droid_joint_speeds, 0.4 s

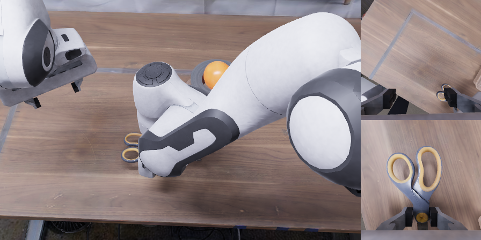R joints 3 34 29 -122 -32 148 26, 461 68 60, -1 -1 -100, 97 -26 0, 24. L joints -16 1 20 -135 -1 136 19, 499 294 222, 0 0 -100, 52 -85 0, 77. Camera 7 6 872, 56 2 -83, 3 -100 0

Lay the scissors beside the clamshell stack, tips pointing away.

[-0.69, -0.48, 0.29, -0.79, -0.11, 0.32, -1.13, 1.00, 0.00, 0.00, 0.00, 0.00, 0.00, 0.00, 0.00, 0.00]
